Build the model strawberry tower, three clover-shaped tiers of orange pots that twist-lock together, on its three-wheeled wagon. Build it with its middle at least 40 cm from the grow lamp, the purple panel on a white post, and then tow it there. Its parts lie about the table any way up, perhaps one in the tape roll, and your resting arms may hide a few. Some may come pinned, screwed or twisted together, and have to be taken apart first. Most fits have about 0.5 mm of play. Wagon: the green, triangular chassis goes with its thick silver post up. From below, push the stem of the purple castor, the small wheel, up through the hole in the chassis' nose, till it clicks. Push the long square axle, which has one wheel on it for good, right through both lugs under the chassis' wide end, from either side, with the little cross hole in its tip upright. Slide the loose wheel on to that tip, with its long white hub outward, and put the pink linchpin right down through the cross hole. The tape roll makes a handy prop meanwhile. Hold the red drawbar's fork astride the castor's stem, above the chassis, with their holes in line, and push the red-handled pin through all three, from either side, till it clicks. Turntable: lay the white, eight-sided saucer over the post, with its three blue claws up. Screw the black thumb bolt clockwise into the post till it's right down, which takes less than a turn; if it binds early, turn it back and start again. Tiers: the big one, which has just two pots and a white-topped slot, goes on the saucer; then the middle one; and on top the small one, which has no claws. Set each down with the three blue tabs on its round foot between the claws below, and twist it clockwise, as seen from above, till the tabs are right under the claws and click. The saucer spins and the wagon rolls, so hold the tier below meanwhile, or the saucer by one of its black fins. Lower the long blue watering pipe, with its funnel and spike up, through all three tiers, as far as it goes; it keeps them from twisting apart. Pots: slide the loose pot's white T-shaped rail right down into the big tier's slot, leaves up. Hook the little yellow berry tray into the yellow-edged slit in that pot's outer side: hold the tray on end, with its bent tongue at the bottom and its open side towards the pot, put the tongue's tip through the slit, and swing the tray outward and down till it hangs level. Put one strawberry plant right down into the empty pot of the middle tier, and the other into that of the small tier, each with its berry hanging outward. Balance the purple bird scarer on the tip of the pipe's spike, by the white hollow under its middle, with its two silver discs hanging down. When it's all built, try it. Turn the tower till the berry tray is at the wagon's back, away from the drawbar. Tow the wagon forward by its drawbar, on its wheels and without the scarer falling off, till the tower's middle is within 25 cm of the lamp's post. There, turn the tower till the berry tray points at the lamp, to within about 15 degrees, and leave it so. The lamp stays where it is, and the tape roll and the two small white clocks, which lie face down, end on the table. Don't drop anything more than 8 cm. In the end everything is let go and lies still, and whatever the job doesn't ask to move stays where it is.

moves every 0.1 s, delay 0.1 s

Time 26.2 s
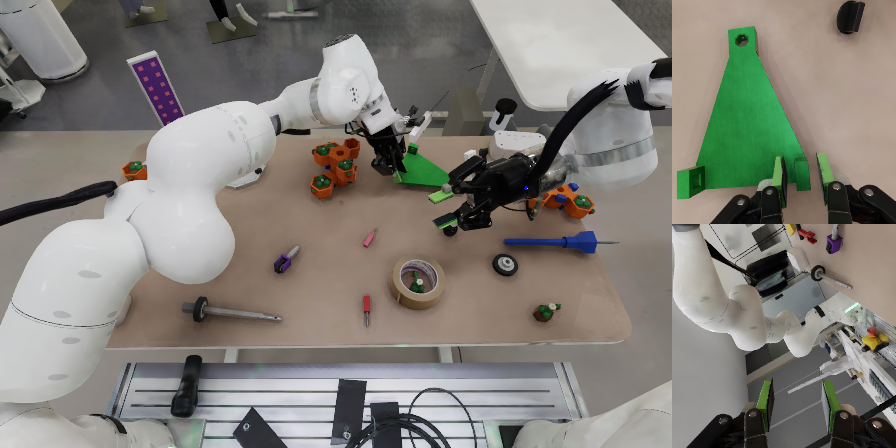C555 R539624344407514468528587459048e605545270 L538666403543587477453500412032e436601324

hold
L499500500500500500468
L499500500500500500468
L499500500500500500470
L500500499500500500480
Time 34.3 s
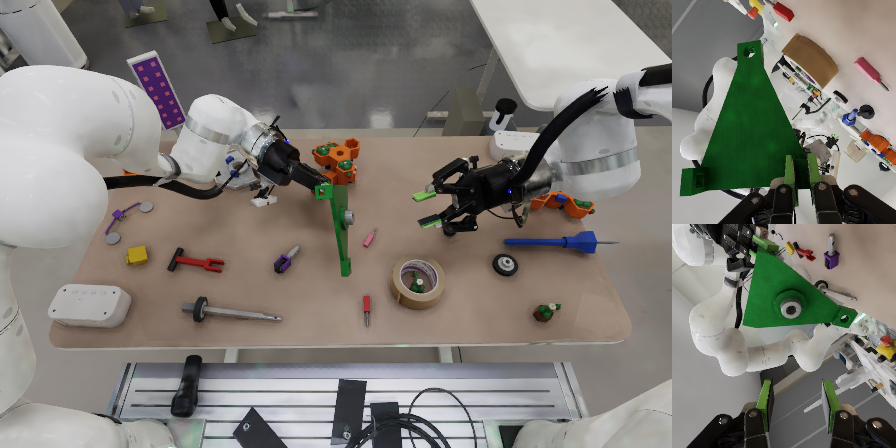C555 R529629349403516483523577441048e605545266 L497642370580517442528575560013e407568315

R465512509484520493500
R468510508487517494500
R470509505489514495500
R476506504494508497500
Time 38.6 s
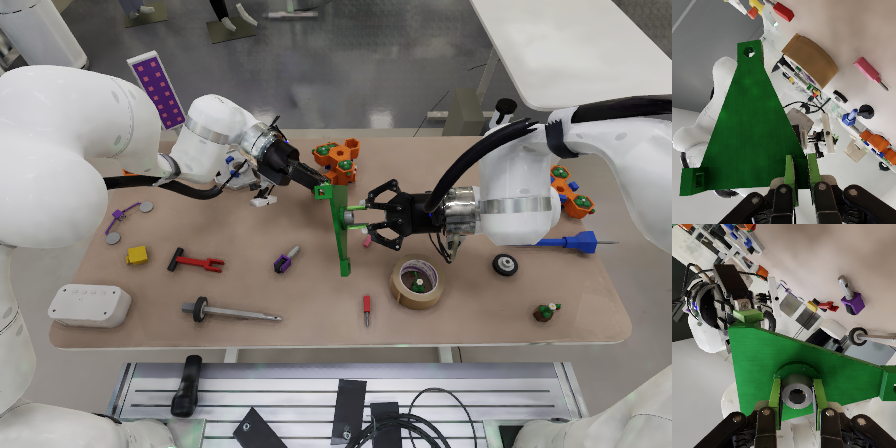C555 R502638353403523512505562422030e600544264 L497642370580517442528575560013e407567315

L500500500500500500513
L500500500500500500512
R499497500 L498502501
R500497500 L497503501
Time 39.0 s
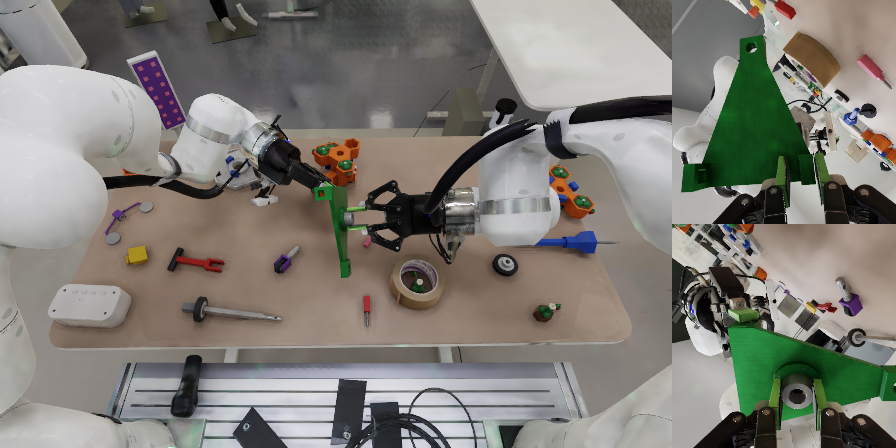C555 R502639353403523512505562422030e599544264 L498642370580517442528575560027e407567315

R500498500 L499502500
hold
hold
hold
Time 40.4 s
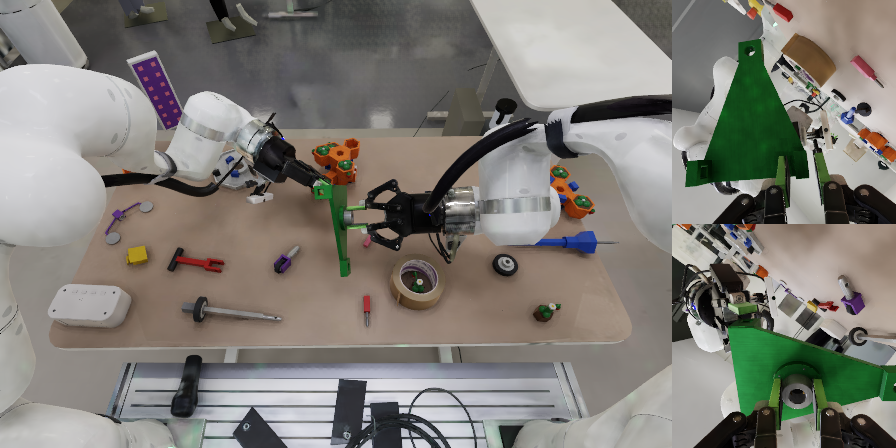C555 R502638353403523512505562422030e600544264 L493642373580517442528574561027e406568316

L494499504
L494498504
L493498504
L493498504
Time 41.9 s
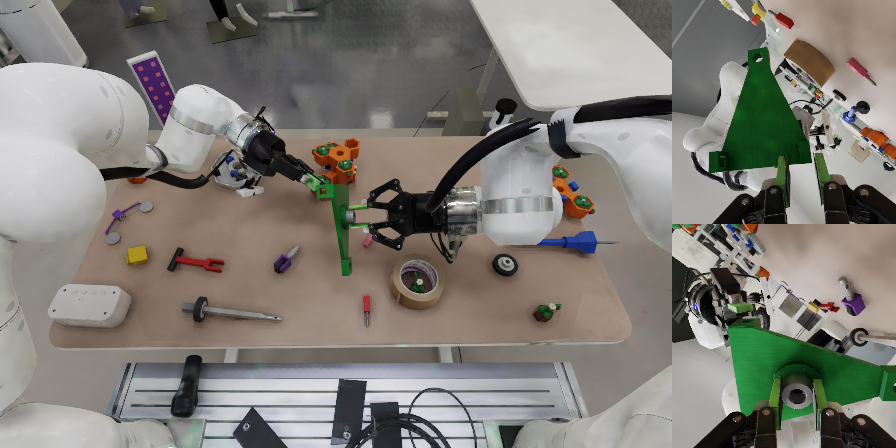C555 R507638355404522515502562422030e602544262 L488641373576520438534570563027e405569317

R547494510500509500490 L486508481520522497519
R550496510500512499490 L486509481523525497516
R548495510500511499490 L487508483524525496507
R539496508499509499490 L487508483524526496500
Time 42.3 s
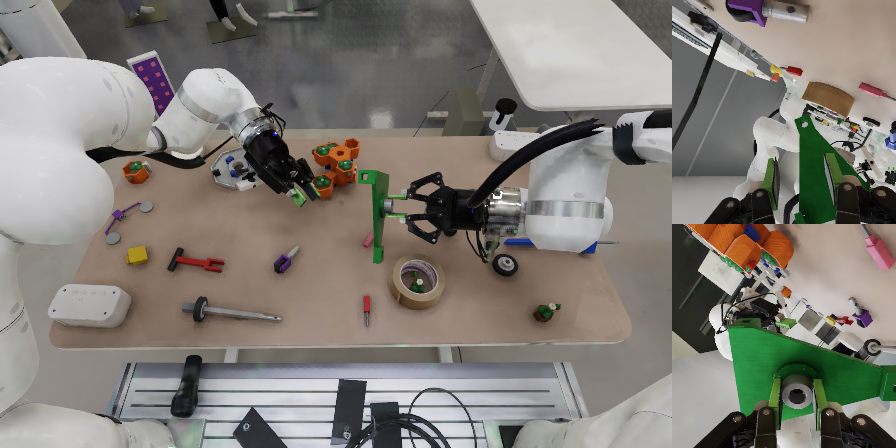C555 R527636359407523530490563423030e609544253 L482645366554539425560545566045e407568316

R534496508499506500490 L487506482524526496500
R525498506500504500490 L488506484525526496500
R520498504500503500490 L488508484525525496500
R509499501 L487509484525525496500
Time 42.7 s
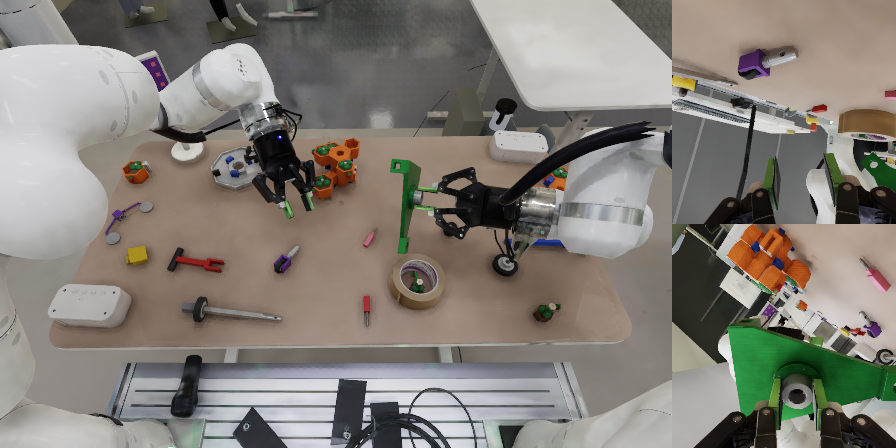C555 R538634362410522537484562424030e613545248 L477647360528563427585519549045e410562308

R503500500 L488509484525526496500
L488508484525526496500
L488508484525526496500
L487510484525525496500
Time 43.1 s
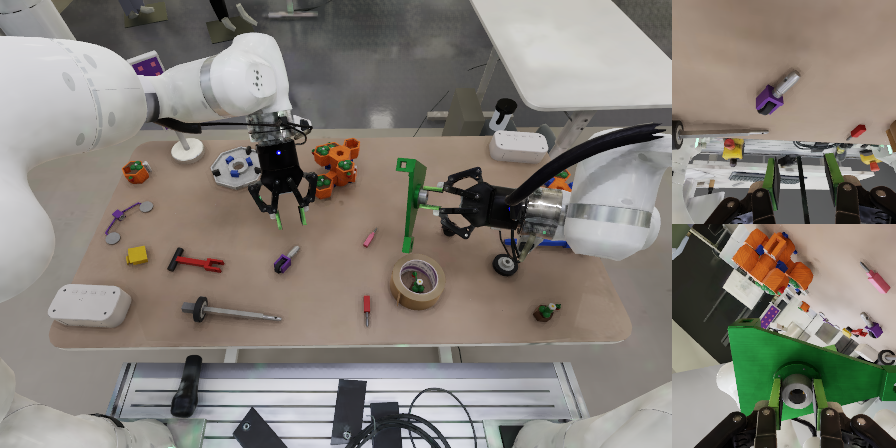C555 R539634361410522538483562424030e614545247 L472649354509584447599500516045e410552292

L487511484525525496500
L488512483525525495500
L488512484525525495500
L487516485524524496500
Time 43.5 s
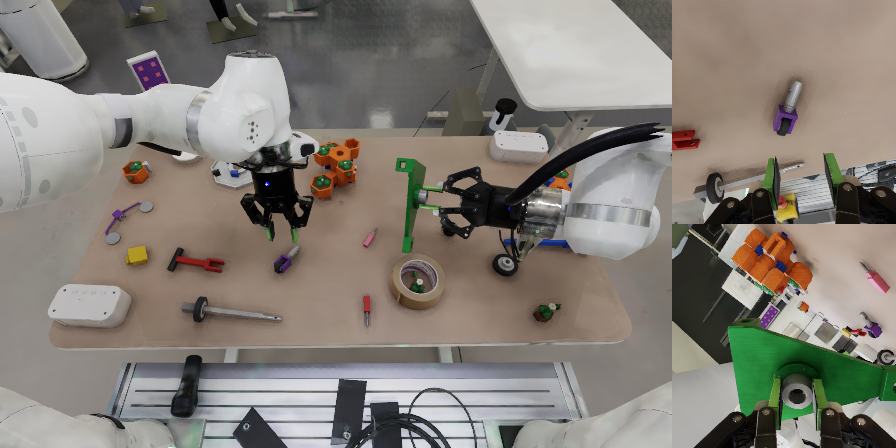C555 R539634362410522537484562423030e614545247 L468653348502598478597493477045e405545271

L488517485523523496500
L492520489519519497500
L493520493516515497500
L497520499510509498500
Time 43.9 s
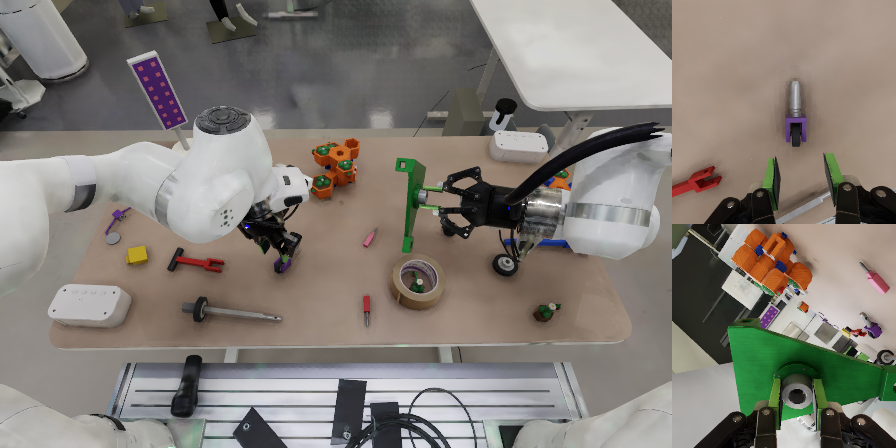C555 R539634362410523537484562423030e613545247 L464660344504600506586499449045e400543255

L499520501505505499500
L500511501
L501504501
hold
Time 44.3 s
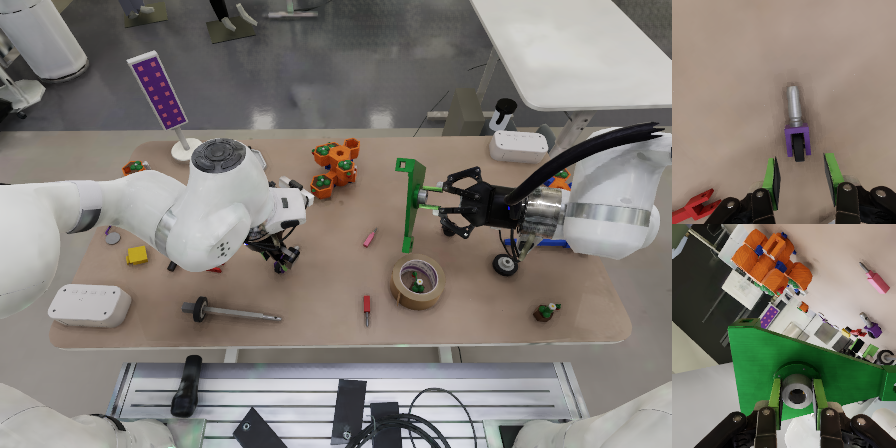C555 R539634362410523537484562423030e613545247 L464665344506599509584500446045e400543255

hold
hold
hold
L500507501502500500500
L500514502504501499500
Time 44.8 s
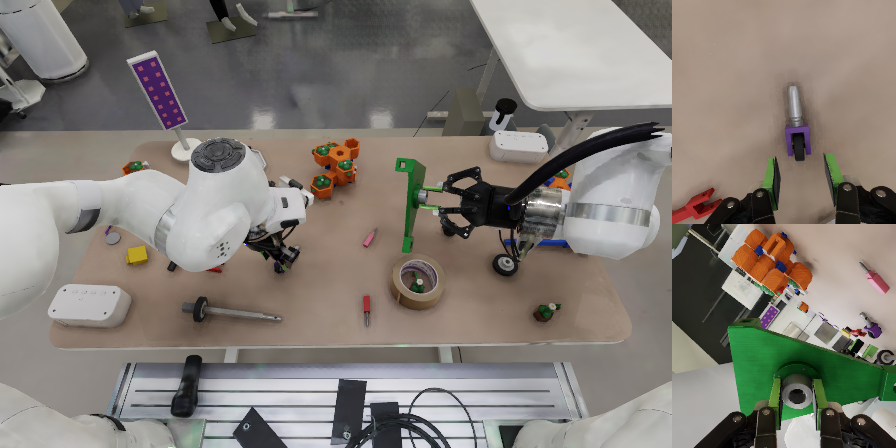C555 R539634362410523537484562423030e613545247 L464665344506599510584501446045e400543255

L501513502503501499500
L501511502
L501507503501501500500
L501510502
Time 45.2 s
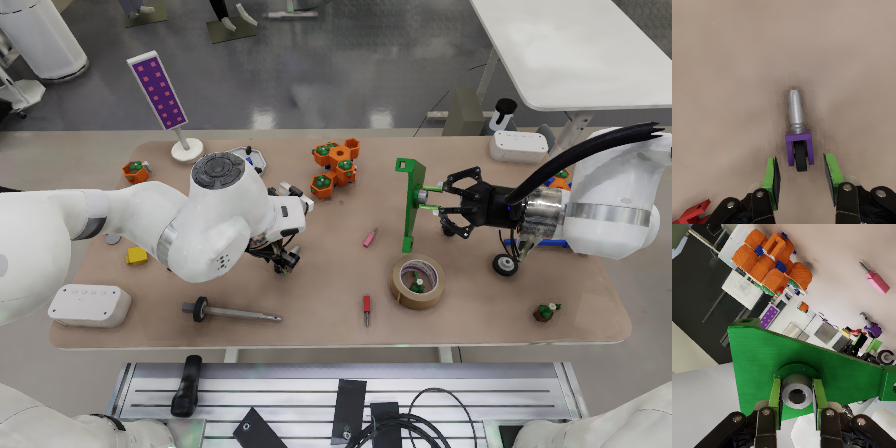C555 R539634362410523537484562423030e613545247 L464670345507599513583502445045e401543257

L501510502
L501506501
L501505502
L501506502
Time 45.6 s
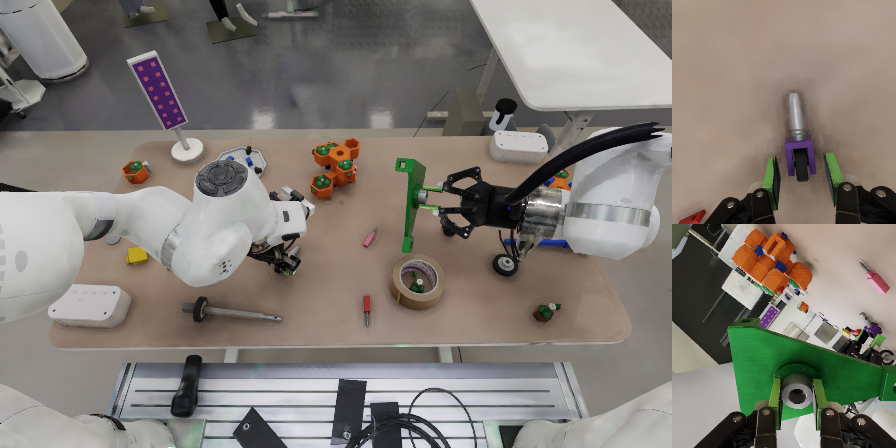C555 R539634362410523537484562423030e613545247 L464673345507599514583502444045e402543259

L501508502
L501507502
L501504501
hold
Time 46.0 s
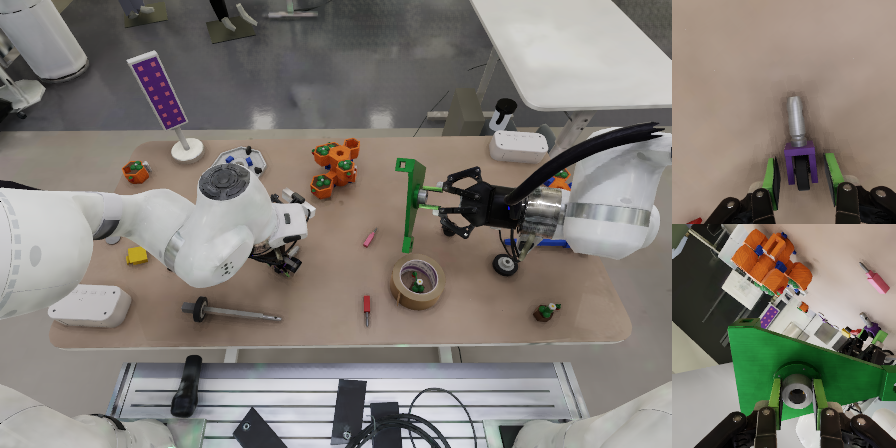C555 R539634362410523537484562423030e613545247 L465675345507599513583502444045e403543261

hold
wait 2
L500500501501500500460
L500500501501500500460
L500500500500500500460
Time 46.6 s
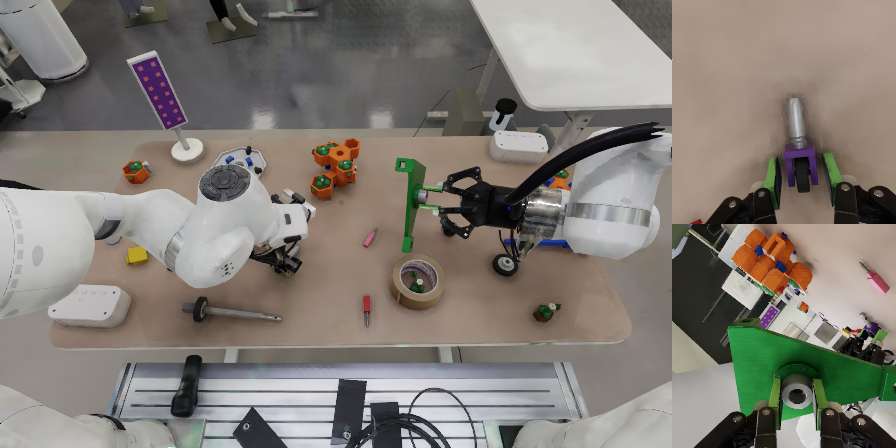C555 R539634362410523537484562423030e613545247 L465675346507599514583502444033e403543261

L500500500500500500467
L500500500500500500474
L500500500500500500475
L500500500500500500475
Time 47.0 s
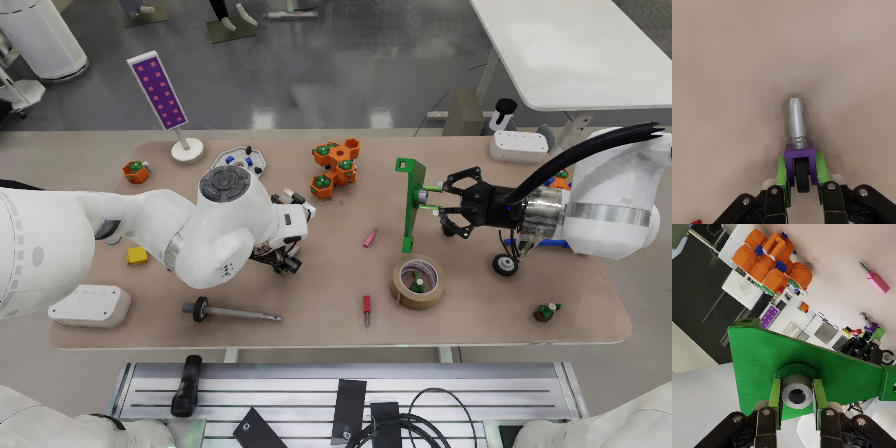C555 R539634362410523537484562423030e613545247 L465675345507599514583502444025e402543259

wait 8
R494500501494500501490 L500484500
R488499502489501501490 L500469500
R480498504481501502490 L501453502504509498490
R479496505475503503490 L503452504508517496490
R479497505471503504490 L503457507512521494490
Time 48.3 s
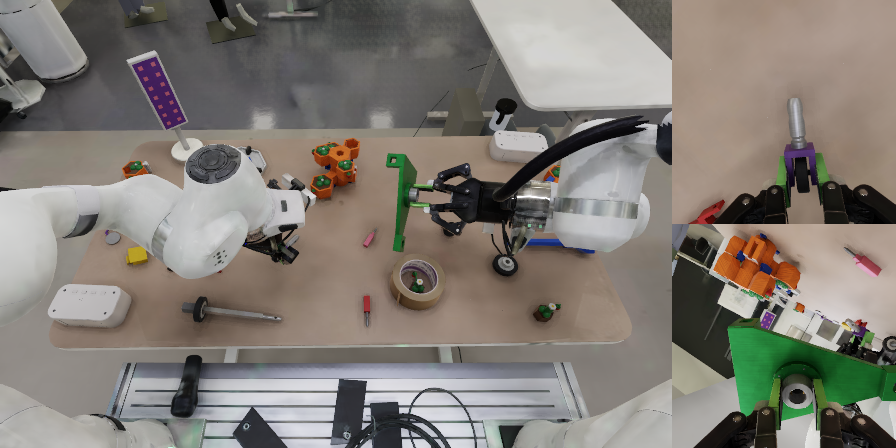C555 R532634363410528533480539410030e611545250 L466659347511597519576504435025e397543250

R481497505469503504490 L502460508514523494490
R481498503468503505490 L504462509516524494490
R482497504468503504490 L504464510517524495490
R482497503469503504490 L505464511518524496490
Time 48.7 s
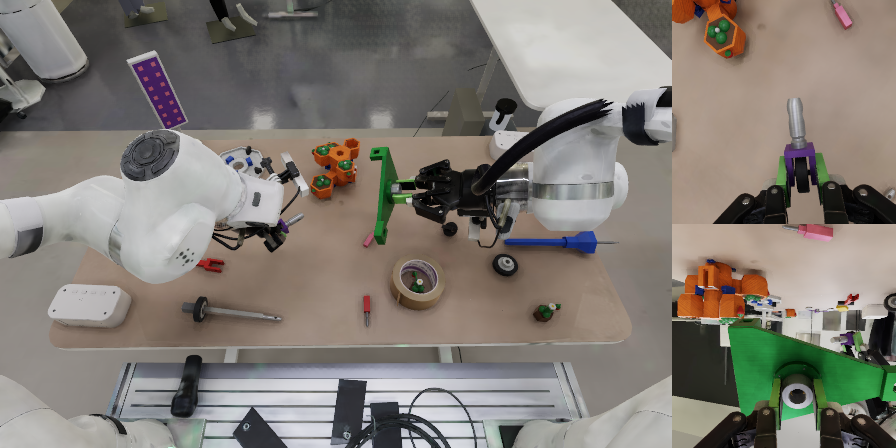C555 R524633364409534523473492404030e608544255 L467643352528590534550517415025e387545241

R483496504469503504490 L505464511518523496490
R483497504468503505490 L508463510517521496490
R482497504468503505490 L511464509517519497490
R481497505471503505490 L517470507514514498490
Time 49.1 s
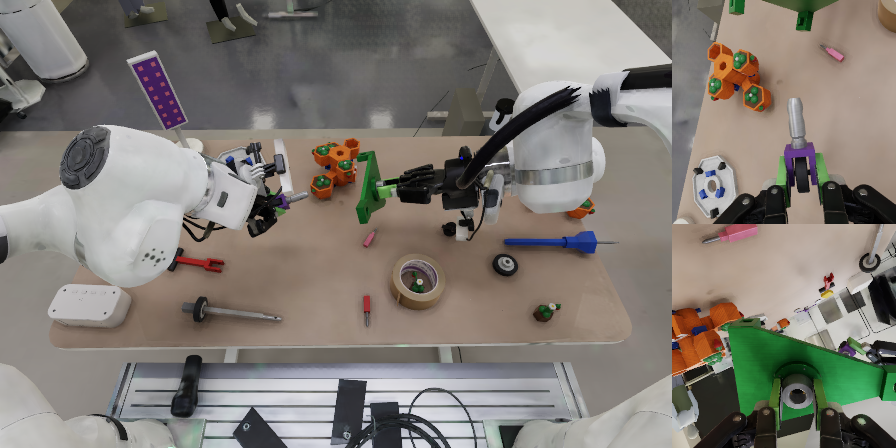C555 R516632366407535511471448420030e603544262 L471627356544577545523539411025e378546239

R482497504474502504490 L519475506511511498490
R484497503478502503490 L521484504506507499490
R485496504482502503490 L520490503503503499490
R487497503487501502490 L512497501
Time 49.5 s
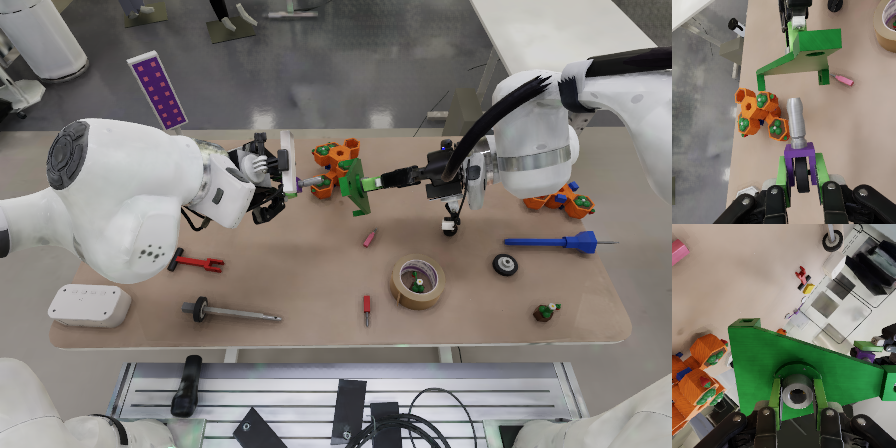C555 R510631367405532503472423443030e598545268 L478620358551572548515548413025e375546242

R489497503490501502490 L505499500
R495498503495501501490 L498500501
R499498501
hold
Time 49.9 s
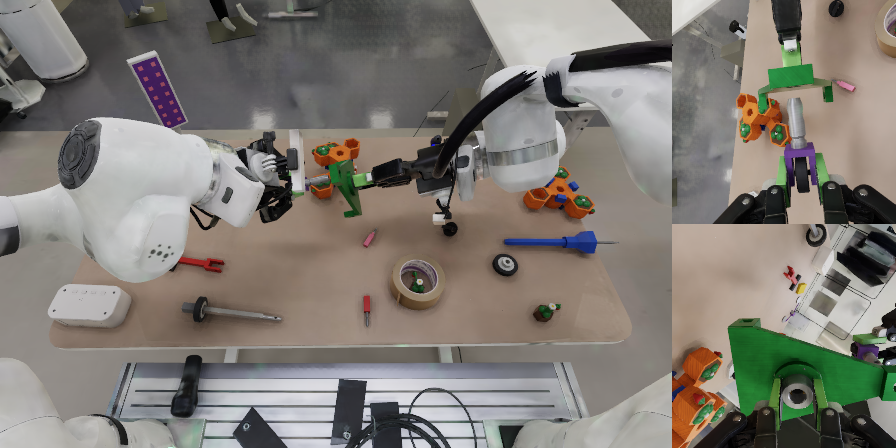C555 R507630368405531501473418450030e596546270 L479620358550571549515548414025e377546243

hold
hold
hold
hold
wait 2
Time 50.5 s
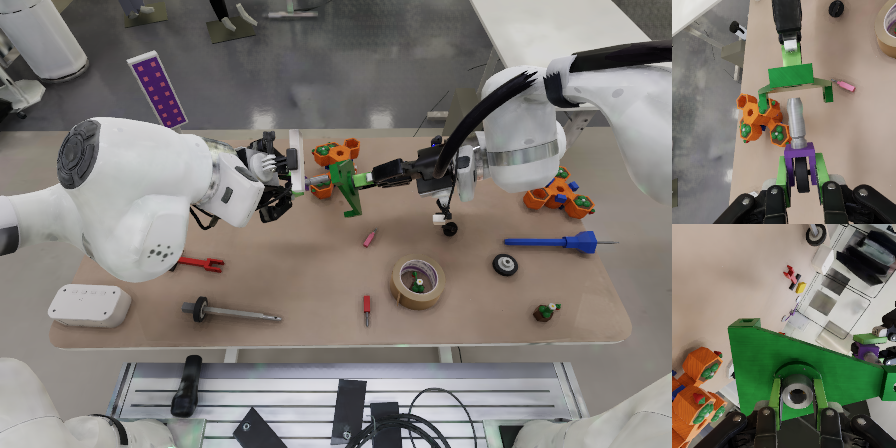C555 R507630368405530502473418450030e597546270 L479619358551571549515548414025e376546243

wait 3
L501499499500501499490
L502497499501502497490
L504497499501502497490
L505498499
L504498500
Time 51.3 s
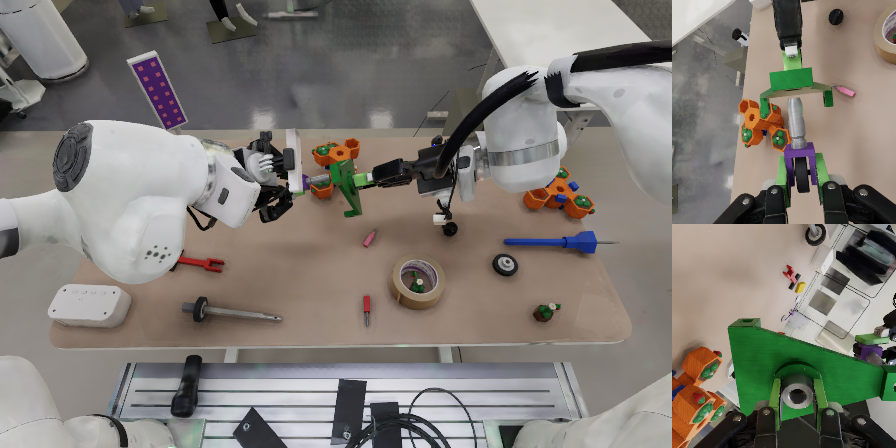C555 R507630368405530502473418450030e597545270 L480618357554569548515549414025e374546244

L502499501
hold
hold
hold
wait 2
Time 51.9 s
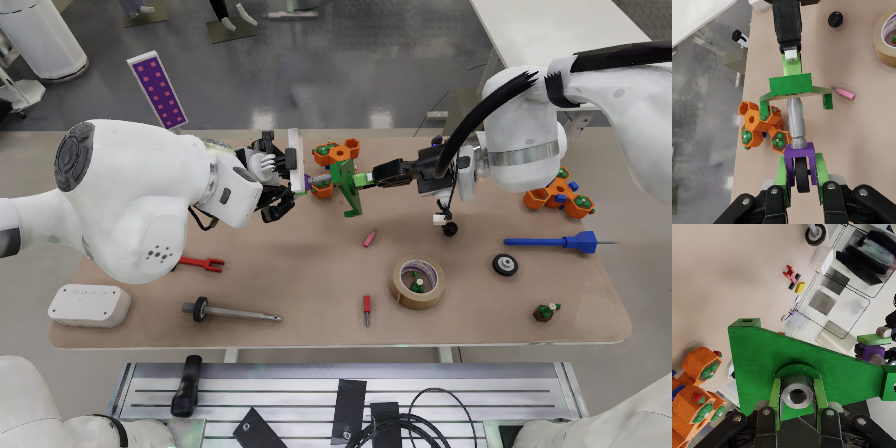C555 R507630368405530502473418450030e597545270 L481618357554569548515548414025e375546244

hold
hold
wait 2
L503499500500501499490
L506498501
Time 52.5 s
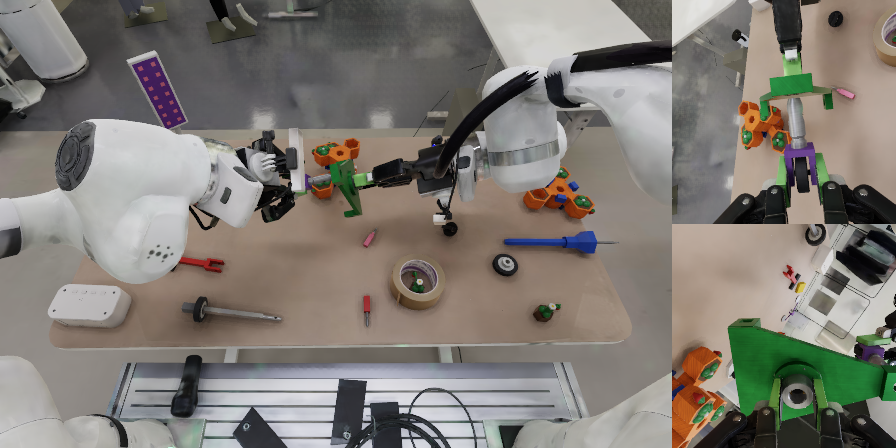C555 R507630368405530502473418450030e597545270 L481618357554569548515549414025e375546244

L510497501
L511497501
L511496500
L510497500
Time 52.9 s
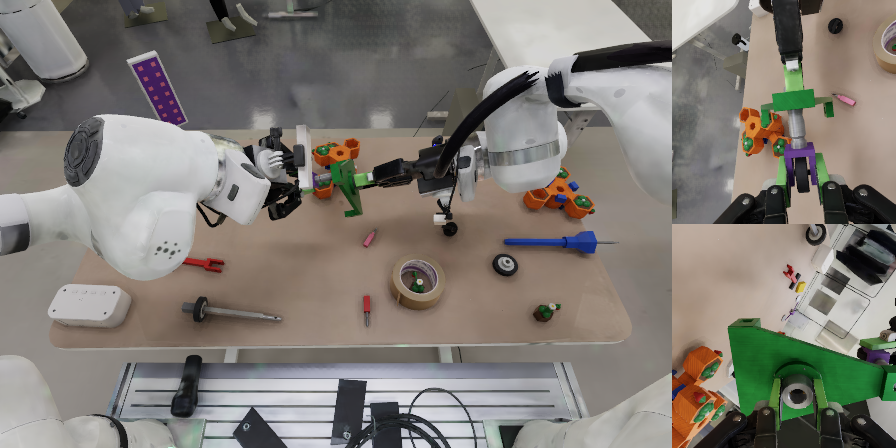C555 R507630368405530502473418450030e597545270 L485617358555569548514548414025e377545246

L511496500
L511497500
L507498500
L506498500
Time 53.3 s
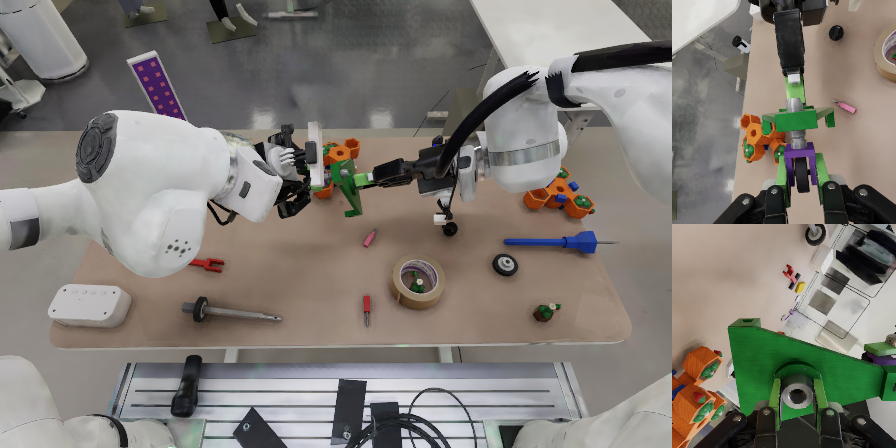C555 R507630368405530502473418450030e597545270 L489616358555569548514548414025e379545247

L506498500
L508498500
L507498501
L507498500
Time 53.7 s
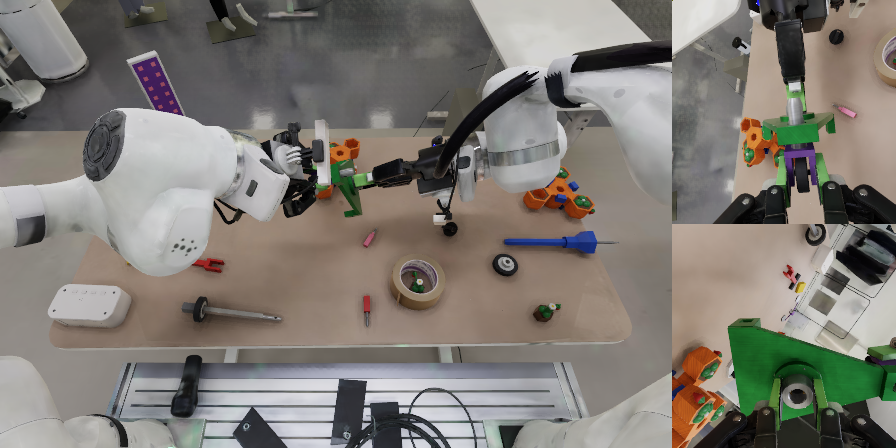C555 R507630368405530502473418450030e597545270 L491615357555569548514548414025e380544247

L505498500
L505498500
L504498499
L504499499
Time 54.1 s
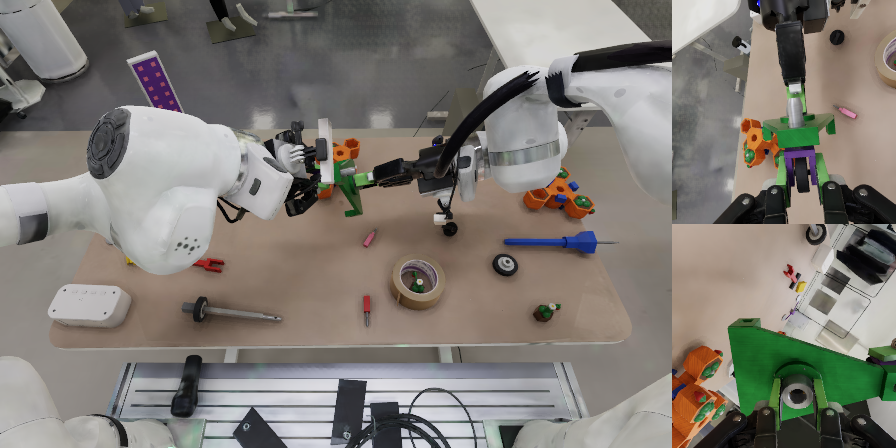C555 R507630368405530502473418450030e597545270 L491615358554569548514548414025e381544247

R498500499 L504499499
R498500499 L504499499
R498500499 L504499499
R498500499 L504499499
R498500499 L504499499
R498500499 L504499499
R498500499 L504499499
R498500499 L504499499
R498500499 L504499499
R498500499 L504499499
R498500499 L499500499
R498500499 L494502499501499500490
R498500499 L489503499
L485505500500499501490
R503499501 L483506502
R503499501 L483505502
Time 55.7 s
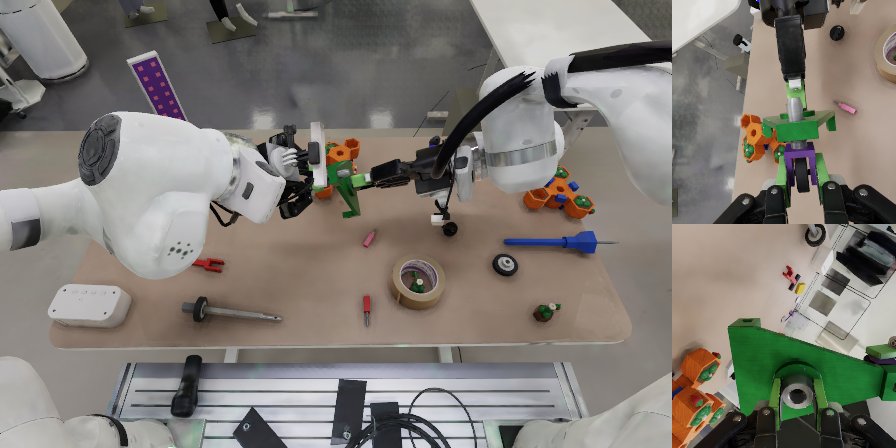C555 R506630368405531501473418450030e596546270 L487616358554570548515548414025e379545245

R502500500 L489503500
L491503499
L492502499
L490502500
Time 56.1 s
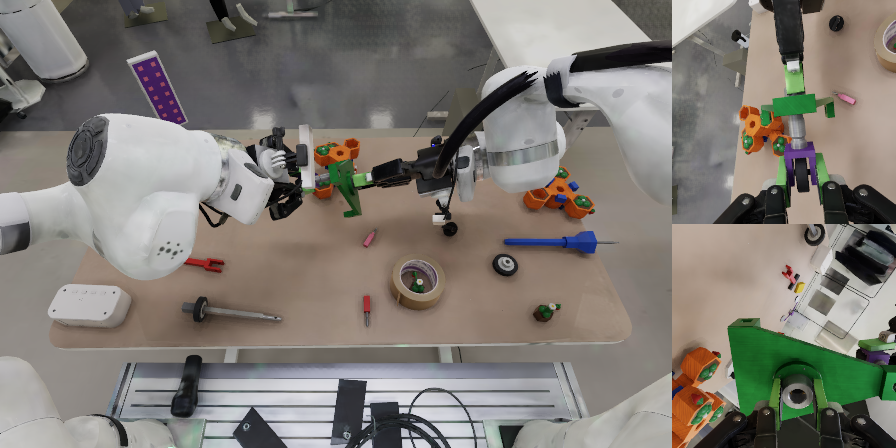C555 R507630368405530501473418450030e597545270 L483618358553570548515548414025e377545244

L494501499
L496501499
L495502499
L492502499
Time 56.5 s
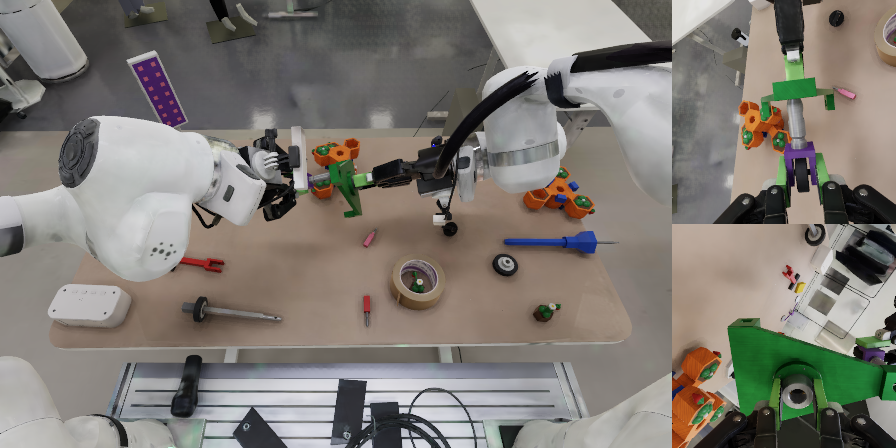C555 R507630368405530501473418450030e597545270 L481618358553570548515548414025e376546244

L494502498
L498500498
hold
hold
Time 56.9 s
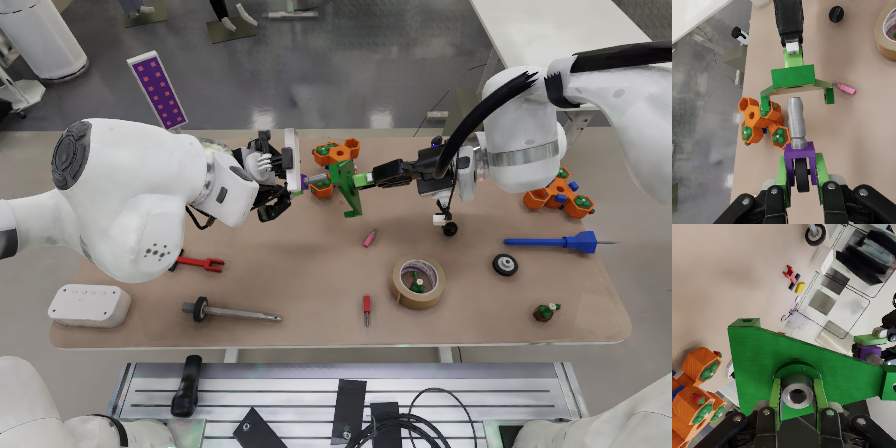C555 R507630368405530502473418450030e597545270 L479619358553570548515548414025e375546243

hold
L503499499500499502490
L505499499499498503490
L504500500499498503490
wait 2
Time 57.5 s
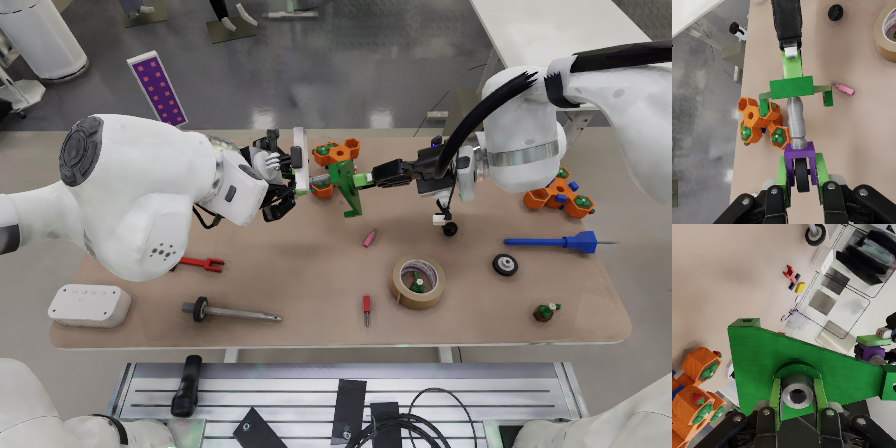C555 R507630368405530502473418450030e597545270 L481618358550572548515548414025e377546242

hold
hold
L502499500
L505498500501499500490
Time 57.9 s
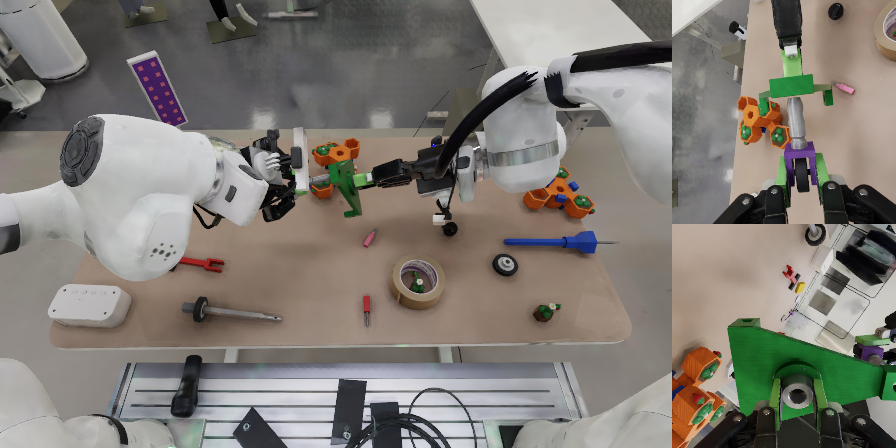C555 R507630368405530502473418450030e597545270 L481618358550572549515548414025e378546242

L509496500
L510497501
L511497501
L511496500
